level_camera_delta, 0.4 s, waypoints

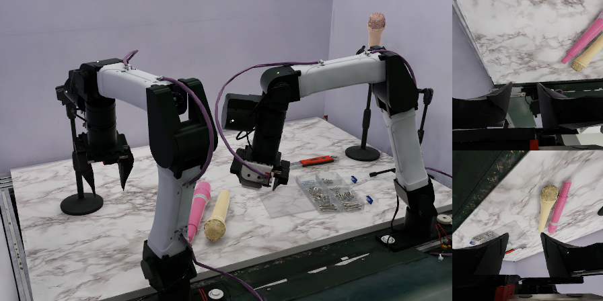R 71 529 1056, -16 99 3, -98 -16 15, 70. L -250 496 985, -10 96 27, 93 0 36, 55. Camera 671, 0 39 92, 100 0 0

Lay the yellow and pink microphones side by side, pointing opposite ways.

done
